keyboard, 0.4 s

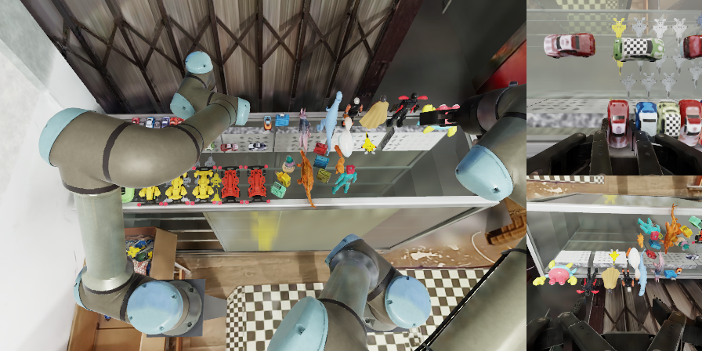R 415 597 400, -1 88 48, -100 1 -3, 87. L -181 1013 670, 0 100 1, -100 0 -1, 28. Camera 1033, 1 92 40, 100 -1 0

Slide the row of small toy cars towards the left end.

L> a5 z4
